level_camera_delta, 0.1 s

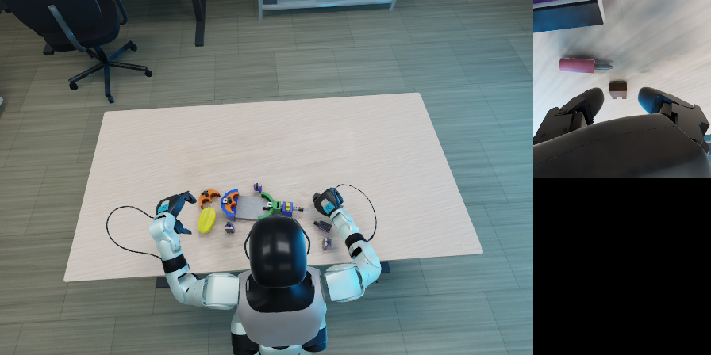R 217 1075 471, 33 79 51, -83 -1 56, 36, tips -12 59 127, -12 103 125, -47 42 56. L -261 931 361, 49 87 -1, 3 0 100, 90, tips 18 27 125, 20 132 131, 46 40 54. Camera 1105, -2 88 47, 100 2 0

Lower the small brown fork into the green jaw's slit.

R507497503501501499507t500500500i500500500m500500500 L500500500500500500504t500501500i500499500
